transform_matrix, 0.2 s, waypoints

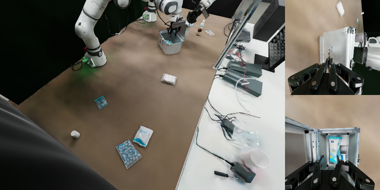R 493 52 138, 8 11 -99, -67 -73 -13, 50. L 562 145 229, -44 -50 -74, -49 -56 67, 12. Camera 823 -1099 768, -28 49 -82, 86 52 1
right matrix: 0.740 -0.668 0.075 0.493 -0.672 -0.733 0.108 0.052 -0.017 -0.130 -0.991 0.138; gripper: 0.050
left matrix: 0.752 -0.487 -0.444 0.562 -0.659 -0.558 -0.505 0.145 -0.002 0.672 -0.741 0.229; gripper: 0.012

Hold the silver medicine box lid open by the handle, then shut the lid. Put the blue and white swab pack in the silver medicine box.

right matrix: 0.741 -0.662 0.117 0.458 -0.672 -0.730 0.125 0.010 0.003 -0.171 -0.985 0.213
left matrix: 0.745 -0.494 -0.448 0.558 -0.667 -0.557 -0.494 0.145 -0.006 0.667 -0.745 0.235; gripper: 0.000
